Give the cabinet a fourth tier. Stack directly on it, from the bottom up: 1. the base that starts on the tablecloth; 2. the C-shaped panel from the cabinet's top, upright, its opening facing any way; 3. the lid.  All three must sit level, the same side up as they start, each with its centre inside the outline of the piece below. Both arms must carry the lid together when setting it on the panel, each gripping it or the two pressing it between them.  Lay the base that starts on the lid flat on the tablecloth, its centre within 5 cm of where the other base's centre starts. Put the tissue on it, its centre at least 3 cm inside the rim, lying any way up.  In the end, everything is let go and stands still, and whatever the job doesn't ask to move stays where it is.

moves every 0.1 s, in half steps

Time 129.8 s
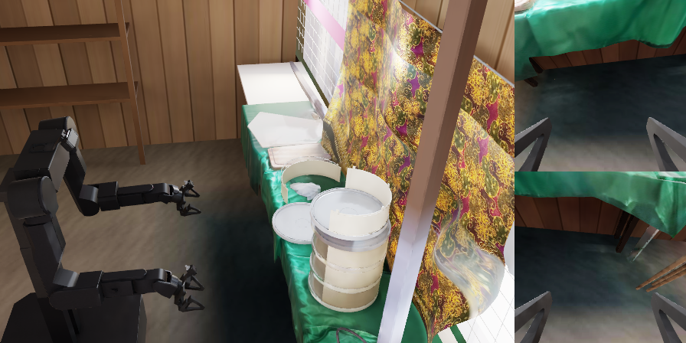C535 R451850555584554502511486402099e335826535 L435848690583552520514515402099e317827681

R492474501500500496460 L487498494508504499461
R487444504503500492460 L474492483514508500461
R473396505506502483464 L447486469528514500474
R465366504507504479485 L431478457538518499494
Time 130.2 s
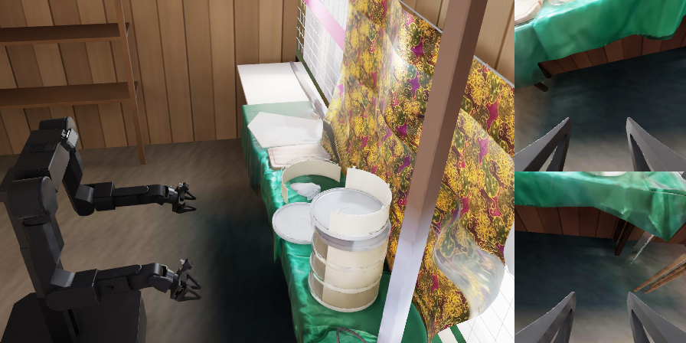C535 R448840555586551501509486401050e332827535 L429847688584550524510529405057e311827682

R459344505507504475500 L412472445547524498500
R461336507509502473500 L403466439553528497500
R459336509509502473500 L396462432553530499500
R457338509509502473500 L394462432553530499500
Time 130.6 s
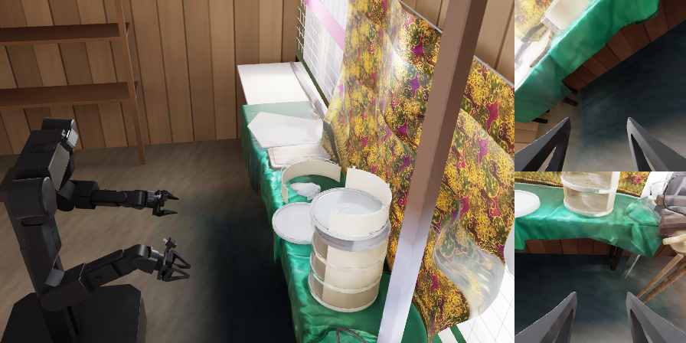C535 R440812554592539500504489401049e329827535 L410842679588540527495564423058e293823687

R454340510509502475500 L396460430551530496500
R453338508509502473500 L394466432551530498500
R455334508510502471500 L394468430552530501500
R457328507510504471500 L394468432550528500500
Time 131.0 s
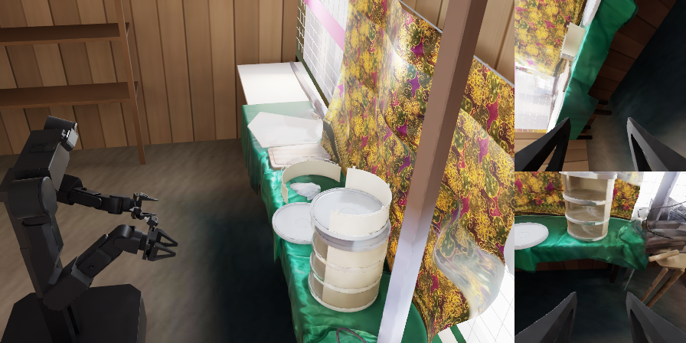C535 R431786555596529499501493400049e333827536 L389835668593528525484589458058e277816693

R457328507508504469500 L399470435546528500500
R455330506508504469500 L403474437544526502500
R455346504507502473500 L422478450534520502500
R459354505507502473500 L437482458524516501500
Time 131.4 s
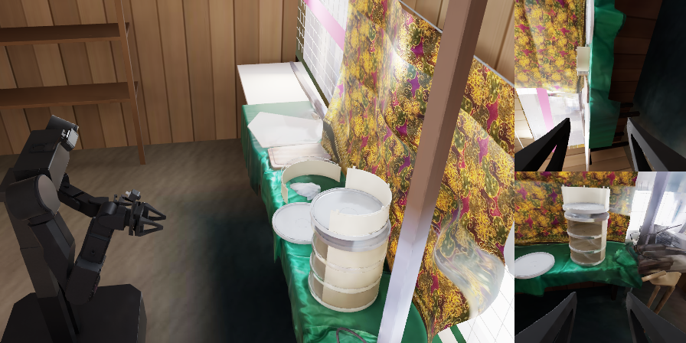C535 R424758555599516497497497400049e350824539 L373831659596521519480598490058e267808698

R468396502505502478500 L461486473516512500500
R477428503504500482500 L474494481506508503500
R487470504501500492500 L489494489
R492486503 L493496491
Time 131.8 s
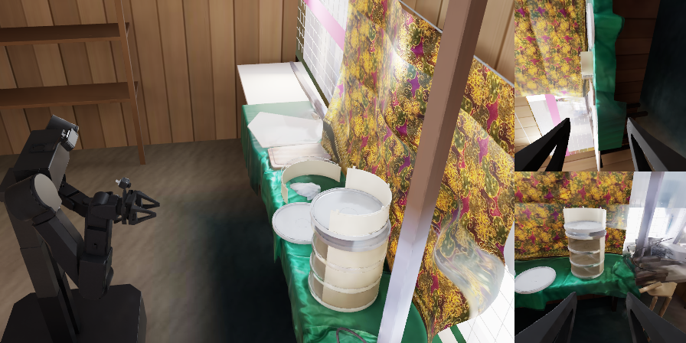C535 R421748555600509496496499400049e360820540 L369830657596521517480598496058e265806699

R494490503 L495498491
R493492505 L495498491
R495490505 L495498493
R496492503 L495498493
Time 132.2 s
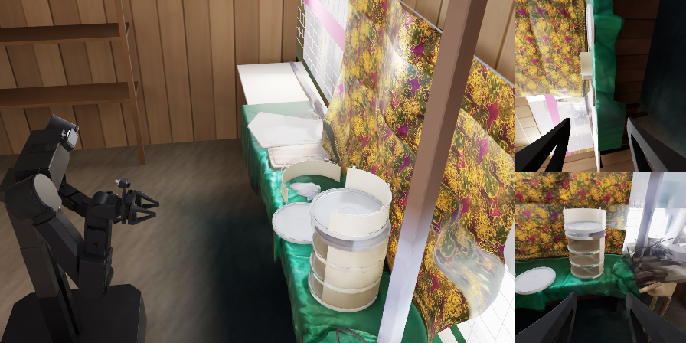C535 R421747555600508496496499400049e360820541 L369830656596521517480598496058e265806699

R496492503 L495498495
R498496504 L499498496
hold
hold
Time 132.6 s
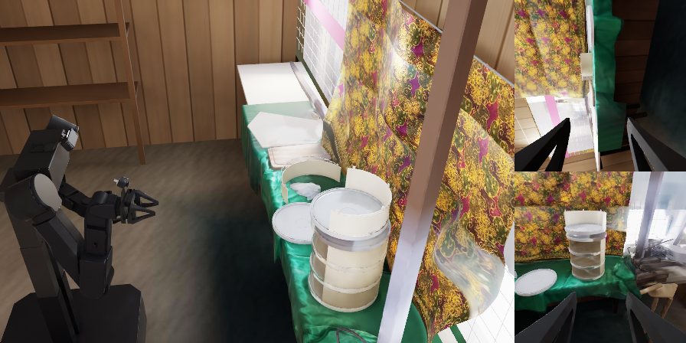C535 R421747555600507496496500400049e361820541 L368829656596521516479598496058e265806699

hold
B505500499
B510500499
B515500498
B519500498
B520500498
B520500498
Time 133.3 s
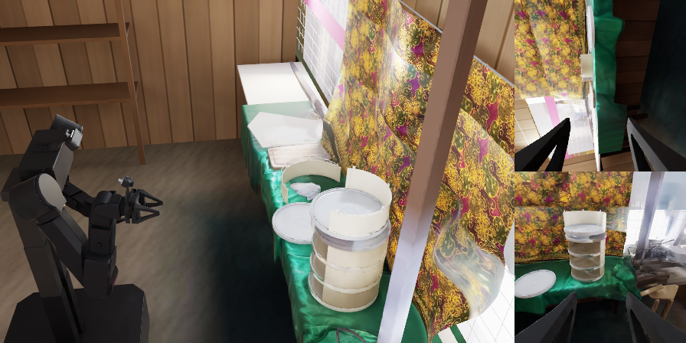C535 R424747556600507496496500400049e365820542 L373829656597521516479598496058e269806700

B520500498
B520500498
B521500497
B521500497
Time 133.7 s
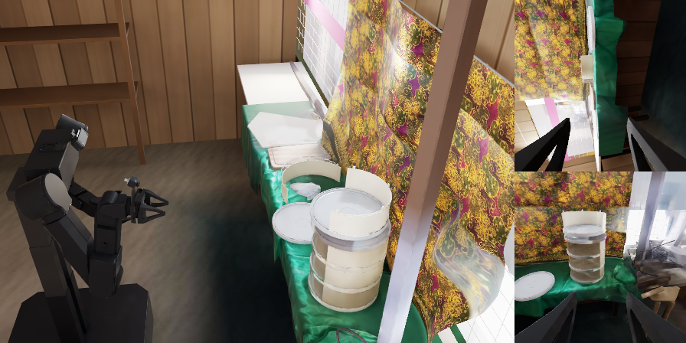C535 R429747556600507495495500400049e369820542 L377829656597521515479598496058e274806700

B521500498
B521500498
B520500498
B520500498
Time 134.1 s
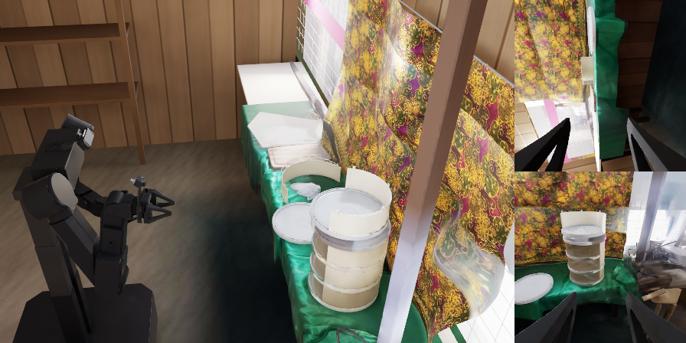C535 R433747556600507495495500400049e373820542 L382829656597521515479598497058e279806701

B520500498
B520500498
B521500497
B521500497
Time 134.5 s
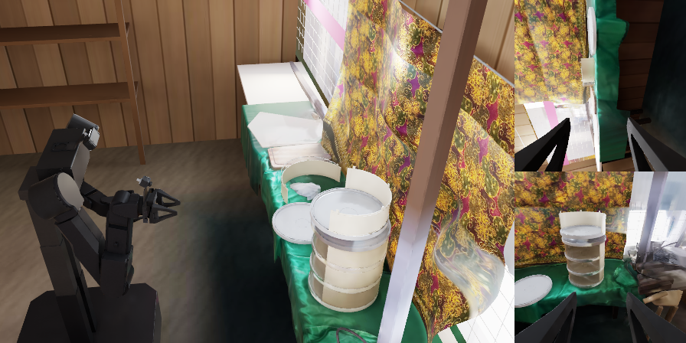C535 R438747556600507494494500400049e378820543 L388829657597521514479598497058e284806702

B521500498
B521500498
B521500498
B520500498
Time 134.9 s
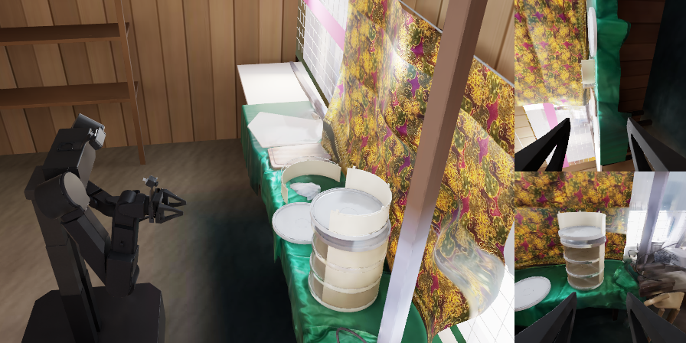C535 R443747556600507494494500400049e383820543 L393829657597521514479598497058e290806703

B520500498
B520500497
B520500497
B521500498
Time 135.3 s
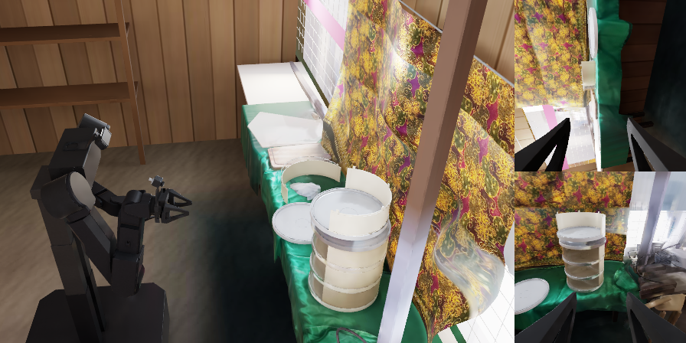C535 R447747556600507494494500400049e387820543 L397829657597521514479598497058e294806703

B521500498
B521500498
B521500498
B521500498
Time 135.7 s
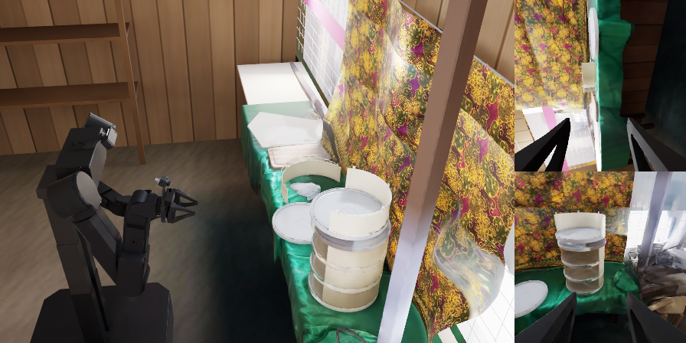C535 R452747556600507493493500400049e392820544 L403829657597521513479598497058e300806704

B520500498
B520499498
B520499497
B520499497
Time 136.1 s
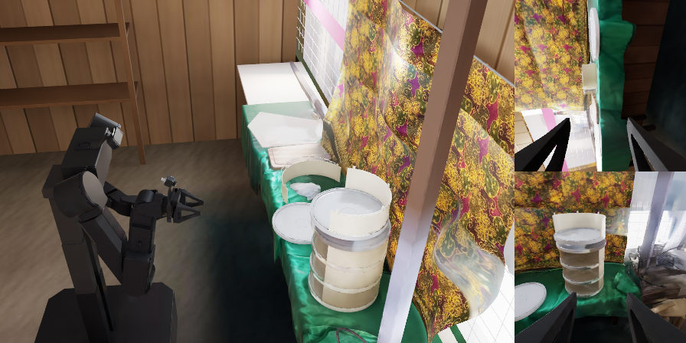C535 R457747556599507493493500400049e396820544 L408829657597521513479598497058e305806705

B521499498
B521500498
B521500498
B521500498
